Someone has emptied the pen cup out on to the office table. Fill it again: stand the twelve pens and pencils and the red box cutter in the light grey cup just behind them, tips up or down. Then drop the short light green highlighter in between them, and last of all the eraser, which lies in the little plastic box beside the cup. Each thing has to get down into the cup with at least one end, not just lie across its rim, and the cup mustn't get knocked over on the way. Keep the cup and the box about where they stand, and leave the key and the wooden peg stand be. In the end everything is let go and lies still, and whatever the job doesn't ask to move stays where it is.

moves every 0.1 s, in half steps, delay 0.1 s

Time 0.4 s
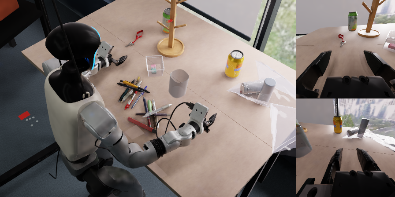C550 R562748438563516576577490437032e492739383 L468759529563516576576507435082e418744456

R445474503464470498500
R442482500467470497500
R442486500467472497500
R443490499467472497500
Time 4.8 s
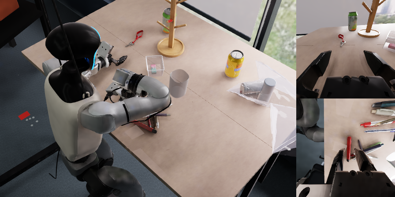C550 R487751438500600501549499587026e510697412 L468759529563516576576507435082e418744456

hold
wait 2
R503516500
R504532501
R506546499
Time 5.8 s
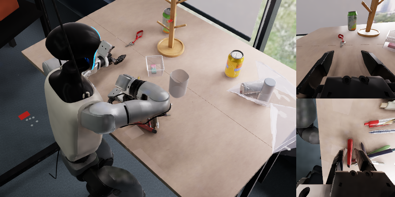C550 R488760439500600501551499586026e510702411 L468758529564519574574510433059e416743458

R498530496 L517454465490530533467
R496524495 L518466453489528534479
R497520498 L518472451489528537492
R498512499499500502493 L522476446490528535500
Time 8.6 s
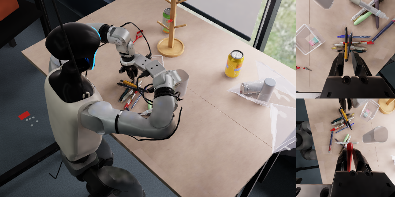C550 R513727444479584551583488554013e512686379 L487745477517598500454508412017e448698487

R551452519527520518490 L515516474493516525500
R543458516522516514490 L516514477495512519500
R549456515523518516490 L516504499501502506500
R554452519527520518490 L514492508
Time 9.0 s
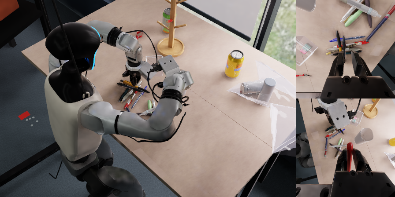C550 R520721446478575562589490544013e512687378 L488748472503600496445498417017e454692484

R545458517523516516490 L516488505502498494500e504478495
R542460517522514514490 L516486505502498494500e502476494
R541460516523514513490 L514488501
R543460516523516513490 L512490504499496494500
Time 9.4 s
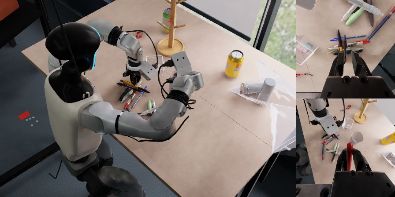C550 R529715449479566572594493533013e513687379 L488748473502600497445499417017e455691483

R528470509517512511490 L513490503501498496500
R523474510514508508490 L509492502
R521476509514508508490 L507494500
R523476510514508508490 Le500482497
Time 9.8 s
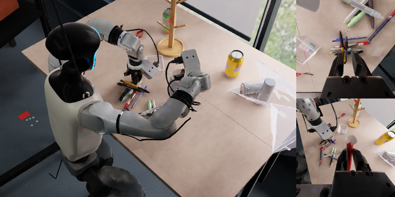C550 R534712450482559579597496526013e513688381 L490747473504600497446500416017e455690483

R518476509512506507490 Le500482497
R514480508511504506490 L497502498
R512480507511504506490 L497504500
R512478507512504504490
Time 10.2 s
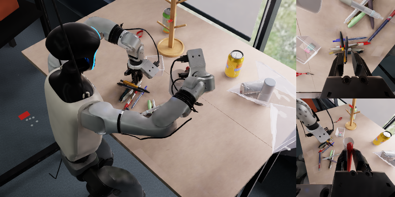C550 R538710451483554582598499521013e514689382 L490747473504600497446500416017e455688482

R512478507511504506490
R510480507509502505490
R504484505506502502490
R499486504506500499490
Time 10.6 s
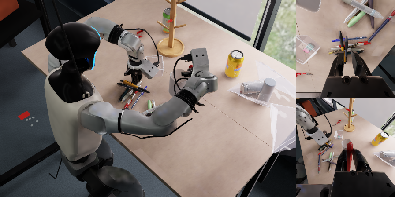C550 R540709452484551584598501519013e514689383 L490747473504600497446499416017e455688482

R498486503
R499486502
R500488503
R499490502
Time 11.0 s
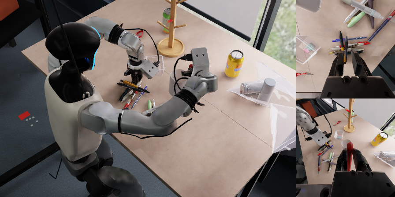C550 R540708452484551585598500519013e514689384 L490747473504600497446500416017e455688482

R499492502
R499496502
hold
hold
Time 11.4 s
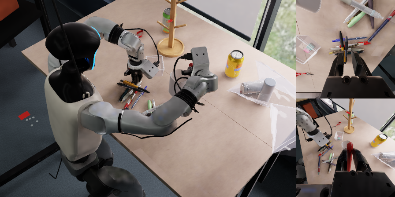C550 R540707452484549585598500519013e514689384 L490747473504600497446500416017e455688482

hold
R498496526509504505490 L500514497500500500506
R495494549518508509490 L499528494500500500506
R492494559523510513490 L500538490
R493496555523510513490 L503538487498504499500
R492494552523508510490 L505536491
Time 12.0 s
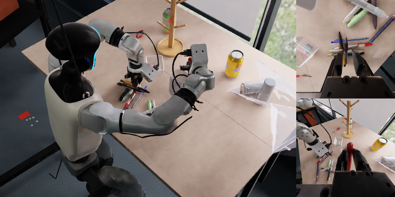C550 R539706460486540590599503514013e515691386 L490751472504600498446500416022e456691482

R491492554523508510490 L504538495
R490492565526510512490 L503534500
R490490575532512514490 L502528504
R492492562527512514490 L500518503
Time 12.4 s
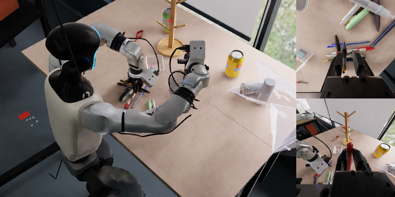C550 R537705470489526596599508510013e515695391 L490757471504600496445499417022e457694482

R497498553524512511490 L500516503
R495510549523510510490 L499516502
R491534541515506507507 L499512502502500501496
R499548524509504502500 L499508502
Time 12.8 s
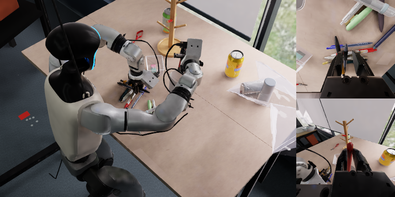C550 R536707480493512599599515505013e515702396 L491759471504600496445499417022e457696482

R499564512 L499506502502500501487
R497580508 L499504502502500501489
R495568504 L496504502502500501495
R495566504 L496488502502502501492
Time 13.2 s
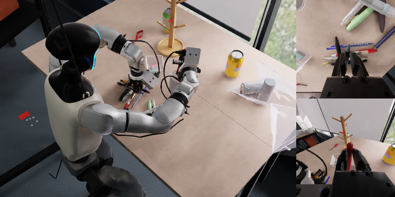C550 R536718483496508600599517503013e513708399 L491760471505600497445500416010e457696482

R493572502 L497472500500502500492
R493574502 L499446504496500495493
R494564501496498495500 L500428503490498487493
R496546499496498495500 L505420504483498477493
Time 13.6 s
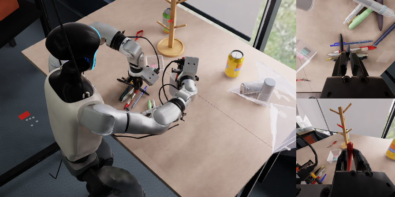C550 R536728483496508600599516502013e511714401 L491754473507600498446502416009e455693483

R493536500497496498500 L508418503479500469493
R493522500497496498514 L516418505477500464493
R492516501497496498512 L522418507477500462493
R493498502497496498507 L529420512478500460493
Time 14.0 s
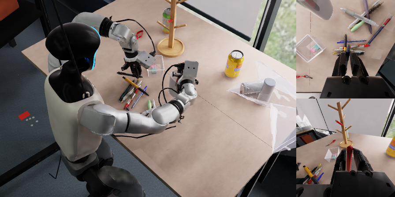C550 R537732483497507600599516502021e510716403 L491741476524596487449500414009e445687487

R495484504496496499500 L530420520479500459493
R488476496491484488500 L536420522479500459493
R483476489487474477500 L538420527479500459493
R475488480483466469500 L541420532479498459493
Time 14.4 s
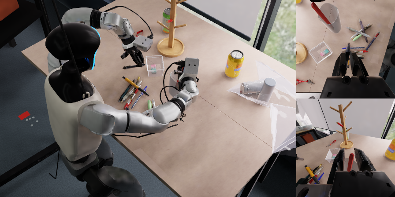C550 R537728483493508599599512506024e511713403 L495729480545586475451500413009e436685489

R470502474482466468500 L542422535479498459493
R469512471482466468500 L542426537479496459493
R465512473484464468500 L542426540479496459493
R464514475484464468500 L543426543479496459493
